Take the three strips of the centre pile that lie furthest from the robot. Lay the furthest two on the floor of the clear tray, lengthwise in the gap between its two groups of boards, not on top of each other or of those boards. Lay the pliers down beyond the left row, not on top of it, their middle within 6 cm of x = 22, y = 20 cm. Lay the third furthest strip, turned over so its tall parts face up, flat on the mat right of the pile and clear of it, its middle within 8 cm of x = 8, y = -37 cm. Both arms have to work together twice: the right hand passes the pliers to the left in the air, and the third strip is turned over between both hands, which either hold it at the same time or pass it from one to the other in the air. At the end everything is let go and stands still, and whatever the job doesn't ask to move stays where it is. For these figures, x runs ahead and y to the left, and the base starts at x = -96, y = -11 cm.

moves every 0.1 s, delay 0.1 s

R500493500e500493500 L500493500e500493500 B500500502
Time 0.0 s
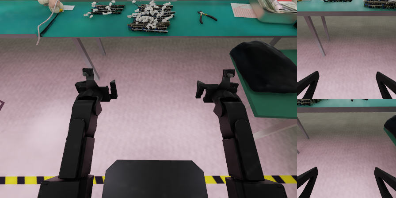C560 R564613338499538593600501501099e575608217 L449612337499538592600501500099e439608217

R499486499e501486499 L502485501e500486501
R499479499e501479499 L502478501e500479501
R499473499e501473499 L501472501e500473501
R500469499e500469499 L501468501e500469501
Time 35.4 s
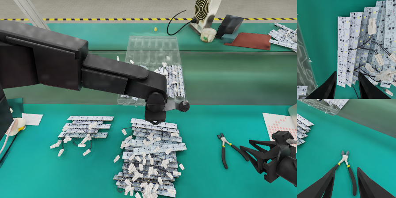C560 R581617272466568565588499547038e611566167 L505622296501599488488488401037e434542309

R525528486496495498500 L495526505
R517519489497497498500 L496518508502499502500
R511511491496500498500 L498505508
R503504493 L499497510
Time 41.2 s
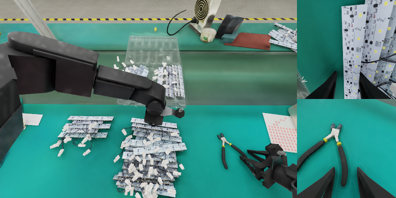C560 R588635267464571561586500551024e613567170 L505636300499599489484489402036e438547309

R501499500500500500477 L499502503500499500492
R501499500500500500490 L499501502500499500492
R500499500500500500490 L499501501500499500492
R501499500500500500490 L500500499500500500492
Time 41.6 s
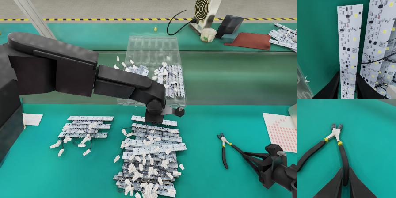C560 R588635267464571561586500551011e613567170 L505636301499599490485490402025e438548309

L499500499500500500492
L500500498500500500495
L499500498500500500495
L500500498500500500506
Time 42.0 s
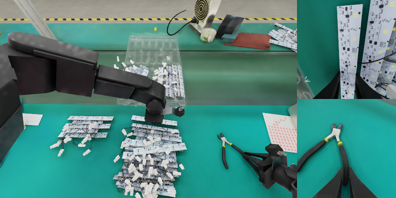C560 R588635267464571561586500551011e613567170 L505636301499599490485490402024e438548309

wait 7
L500485498
L500470498
L501454502499498499500
L502443513501495498500
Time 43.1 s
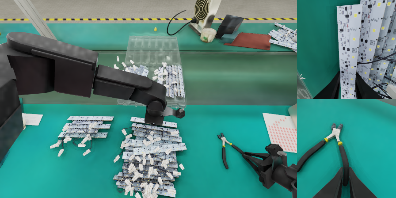C560 R588635267464571561586500551011e613566170 L504631298497599487487486402024e437546309

R499489500 L500458532503483498500
R499479500 L500478539502473498500
R493471504501495499490 L496492542501468499500
R488467507502491499490 L495496545500466500500
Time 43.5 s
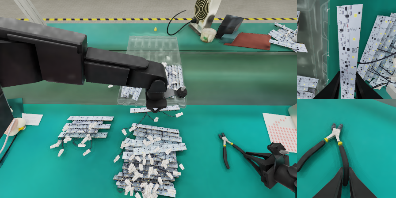C560 R588631267463572559586501552011e615565171 L505620311502599490518490402024e433541310

R481468513502488500490 L495496544500466499500
R478470515502486500490 L497495546501467499500
R474471518503484500490 L498494544500467499500
R472470521504483500490 L499494545500467499500
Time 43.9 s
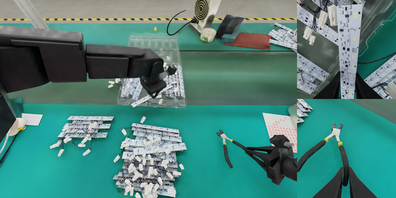C560 R583622271455573552576501565011e623561177 L502621328505600492562491422024e432543309

R471471518503483501490 L502493544500468498500
R472472517502484501490 L505493543500468498500
R474474516503485500490 L503494542500468499500e519499505
R474475514503485501490 L503494542500469499500
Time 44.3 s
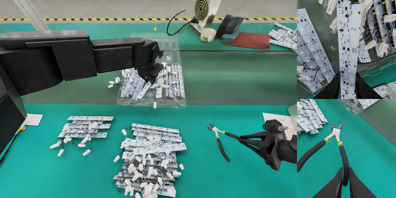C560 R574613278445572542561501579011e630560189 L501621344508600494591490459024e436546309

R482484507502491501490 L503502533501478499500
R491492503502496500490 L504510524501485498500
R494496499 L502523508499492499500
R494497499 L503527501499497499500
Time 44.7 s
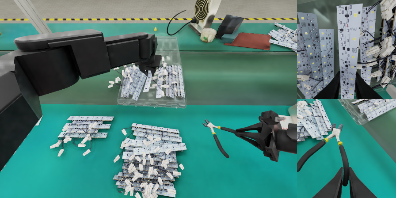C560 R571610280442572538555500583011e633560196 L501627354508600498598492481024e443549309

R494496499 L504516500
R494496499 L504506502
R496496500 L505500505
R497497500 L506500504
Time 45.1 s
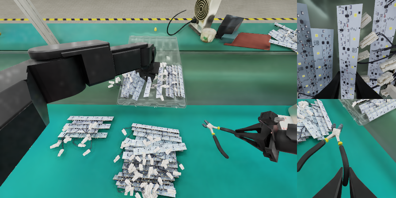C560 R570609280441572538555500584011e633560196 L500634353508600498598491482024e445553308

R498498501 L506502501
R499498501 L505502501
L505499501
L505498501
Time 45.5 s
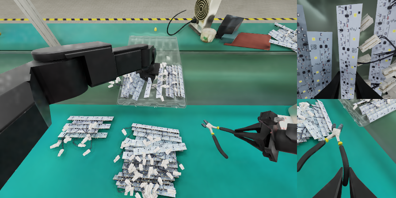C560 R570609280441571538554500584011e633560196 L501636353509600497598491482024e446554308

L504498501
L505498501
L505498501
L505498501
L505498501
L505498501
L504497502
L505496501
L504496501
L505496501
L505496501500500499514
L505496501500500499508
L504496501
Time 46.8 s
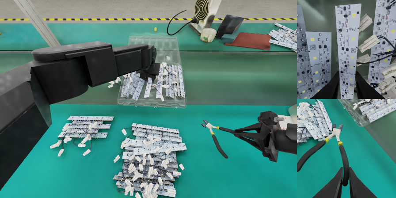C560 R569609280441571538554500584011e633560196 L501636353509600497598491481031e446554308

L501496502
L501496502
L501496502
L501484502
L501473502
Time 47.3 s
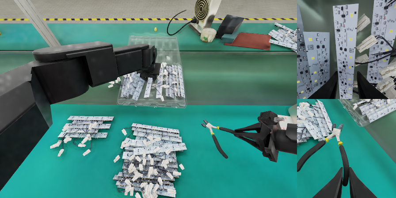C560 R569609280441571538554500584011e633560196 L501635353508600497598491483032e446552309

L500451502
L495432506502502498500
R489499507500497500490 L489431501507511493514
R477500515500494500490 L489442489510520489514
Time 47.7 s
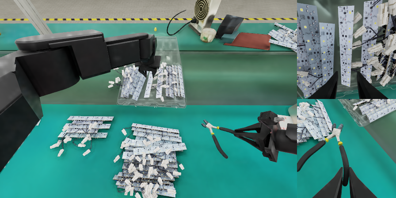C560 R569609280442572537554500584011e633562199 L500617353511599499597489477037e437546309

R466498523501491501490 L487464474511526487508
R463499525500490502490 L487478470512529486500
R462500526499489502490 L486484469512529487500e446504473
R463502527499490501490 L485487469511528488500e452505471
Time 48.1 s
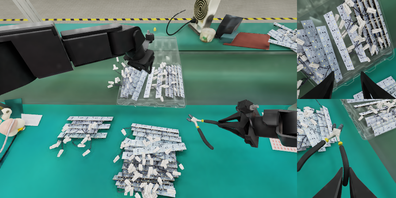C560 R554608290436571529541499591011e630571215 L494608344530595507577481439045e416541303

R464502527499490501490 L487487468510527486500
R463502525499490501490 L484485473512527487500
R464503527499491500490 L481485474512526488500
R464502527498490501490 L482487474511525488500
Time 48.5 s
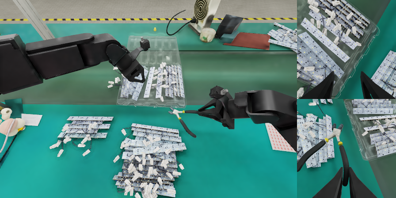C560 R539608301433571520527498596011e622581235 L490604332551586504541480411045e401542293

R463503527498490501490 L483488473511526488500
R465504528499491500490 L483488474511526488500
R464504526498490500490 L482488477511525489500
R465504526498490500490 L481488479511524489500e484502482
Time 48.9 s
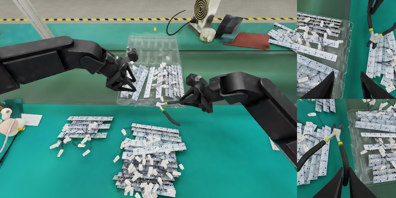C560 R524608310430571509511498599011e611585253 L485600319566575492497492400045e393541286

R470503526498492500490 L495496484507514493500e492509488
R474505522498494499490 L511504488503504496500
R487505512498497499490 L512502490502503498500
R496504505 L510495493501503498500
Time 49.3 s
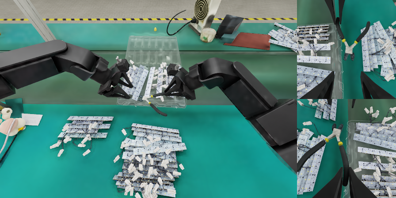C560 R513607319429570502501499600011e602585266 L484603314569571488485497401045e391543283

R503505500 L505492500
R504505500 L504493501
R504504500 L504493501
R504504500 L504493501
R503503500 L503494500
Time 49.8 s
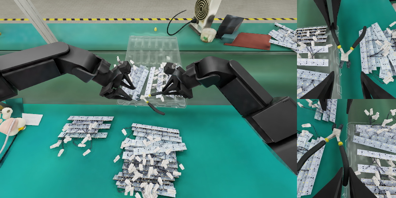C560 R513608319429570502502499600011e601585267 L485602313570571487484498401045e391544283

R503502500 L502496500
R502501500 L501497500
L501498501
L500498501
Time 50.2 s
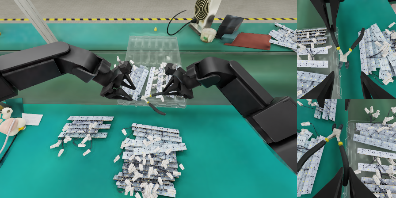C560 R514608319429571502502500600011e601585267 L486602313570570487483498401045e392544283

L500498501
L500498502
L500498501
L500498501
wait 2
L505505501
L511510501
L515515500
L512516499499500500500
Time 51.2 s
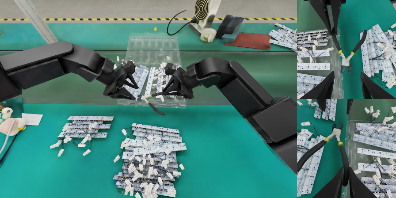C560 R514608319429571501502500600011e601585267 L490602314570570488482502402045e393545285

L507517497
L505515497
L504513498
L504513497
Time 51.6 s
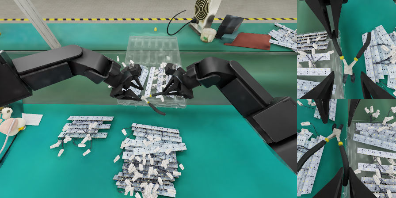C560 R514608319429571501502500600011e601585267 L493605315570570488482502402045e396548287

L502512496
L502512496
L502513496
L503513496
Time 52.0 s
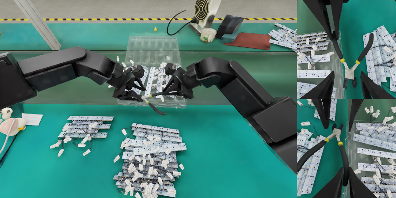C560 R514608319429571501502500600011e601585267 L495607315570570489482502402045e398549287

L501510496
L499508496
L497507496
L497507496
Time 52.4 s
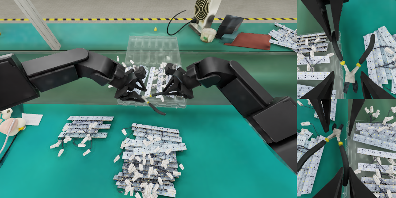C560 R514608319429571501502500600011e601585267 L496607315571570488482502402045e398550288

L497507496
L497507496
L497506497
L498504499
L498503499500501501460
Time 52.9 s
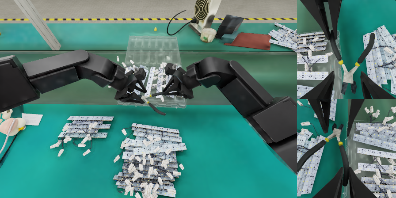C560 R514608319429571501502500600011e601585267 L495609314570570488483500402045e398551287

L499501499500501500460
L500500500500500500469
L500499501500500500477
L500499501500500500477
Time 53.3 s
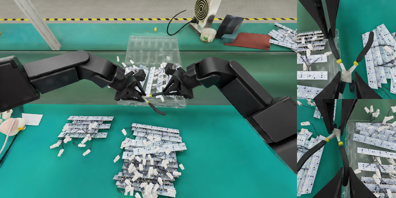C560 R514609319429571501502500600011e601585267 L495610313570570487482500402023e398551287

L500499501500500500477
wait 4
R500499500500500500530
R500499500500500500530
R500499500500500500525
R500499500499500500506 L502497498
L502497498
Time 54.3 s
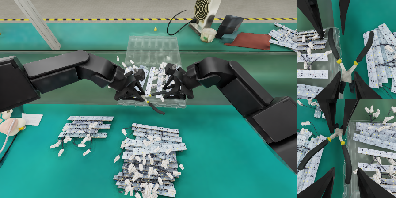C560 R514609319429571501502500600040e601585267 L495610314570571488482500402023e399551287

L502497498
L501498499
R510488500 L501498499
R521478501 L501498499
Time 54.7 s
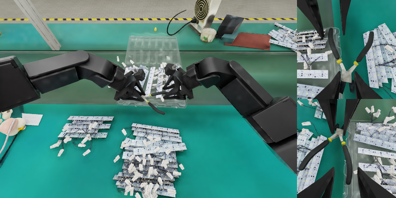C560 R514608317428570499501503600040e604584266 L495610314570571488482500402023e398551287

R533470499503502504517 L487500499500497500490
R534462495504503510517 L472502500500494500490
R532466486504504516510 L448507501500490500490
R530477479503505519500 L431511504499486501490
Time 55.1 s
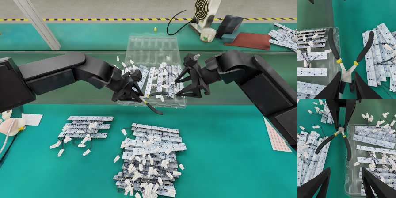C560 R527595316420560504504499600056e613580259 L487611314571569491487500401023e393549282

R527483475501505520500 L427509506499484502490
R527480478502505519500 L429507507501485502490
R528476480502506519500 L429507507501485501490e472488460
R528477480502506519500 L427509506500484501490e475488461
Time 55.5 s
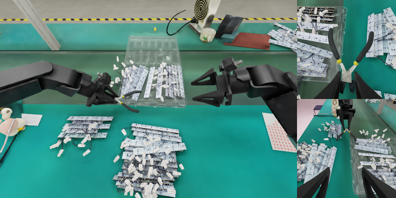C560 R537587307407534510510499599056e619582242 L462614315572569504505500400023e381544268

R529479479502505519500 L425511507500484502490
R529478480502505520500 L423510507500484503490
R526481483501506517500 L425508508500484502490
R522485486500506515500e499501468 L426510506499485503490
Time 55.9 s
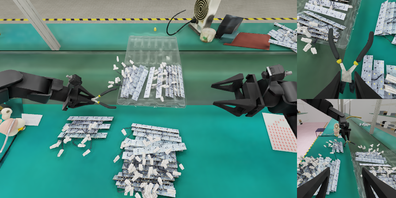C560 R548579299402508516516500599056e620584227 L437618317571568517524500403023e374540258

R512491491500503509500e501498482 L444517505499489503490
R505499497 L460522505500492503490
L479526502500495501490
L490530501
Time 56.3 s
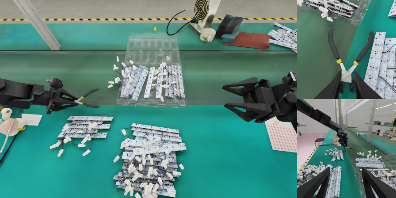C560 R550577296402499518518501598056e620584221 L421625318567570524534501406023e373540255

L498525500e507519504
L497518500e505514501
L494511502
Re505494499 L493507504
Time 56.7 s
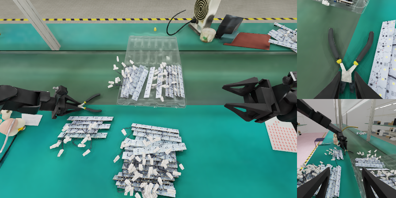C560 R550577297402500519519501598056e621584221 L422634317567570524534500406023e375545256

Re505494499 L496504503
R500500498 L497502502
R498499498 L496500501
R498498498 L496500502
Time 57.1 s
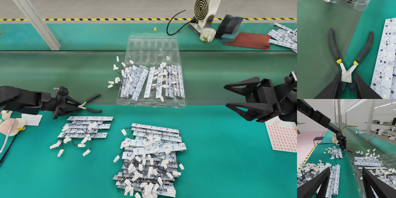C560 R551577297402501519519500598056e622583221 L422635318567570524534500406023e375546257

R498498499 L496499502
R498498500 L496499502
L497499501
L498499500
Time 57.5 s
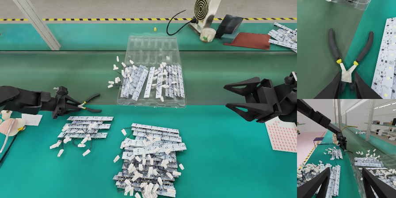C560 R551577297402500519519500598056e622583221 L421635318567570524534500406023e375546257

hold
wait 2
L499499500500500500515
L499499500500500500515
L499499500500500501514
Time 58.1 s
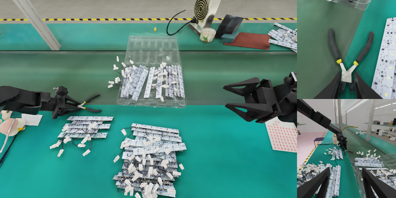C560 R551577296402500519519501598056e622583221 L421635318567570525534500406029e375546257

hold
hold
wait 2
L500487500
L500474500
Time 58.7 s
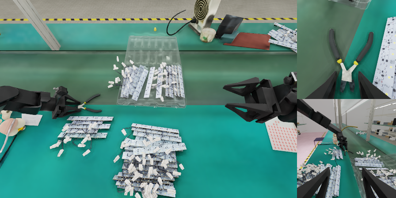C560 R551577296402500519519501598056e622583221 L421635318566571524535500406037e375545256

L508454499500501500500
L513442498500503503500
L541455494501508508500
L564478487500512512500
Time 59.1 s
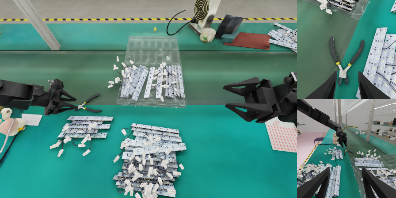C560 R551577296402500519519501598056e622583221 L423621317557579522534501406037e372540254

L583491477497516510500
L588494476496517510500
L584493478496515511500e523531532
L581493477496515511500e530535537
